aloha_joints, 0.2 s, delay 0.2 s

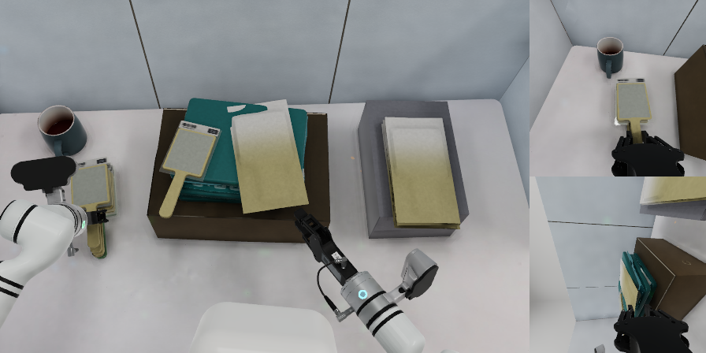R joints -25 112 -123 -96 -39 -20 135, 360 -82 188, 83 53 -15, -12 -9 -99, 27. L joints -19 -97 102 89 153 74 -213, 420 319 69, 42 7 -90, 17 -99 0, 24. Camera -1 -3 1030, 47 -2 -88, -2 -100 1
[-0.334, -1.700, 1.783, 1.551, 2.679, 1.294, -3.720, 0.38, -0.438, 1.960, -2.151, -1.681, -0.689, -0.346, 2.348, 0.43]

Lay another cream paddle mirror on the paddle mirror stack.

[-0.323, -1.710, 1.795, 1.499, 2.674, 1.235, -3.685, 0.65, -0.237, 2.137, -1.950, -1.259, -0.622, -0.705, 2.216, 0.43]
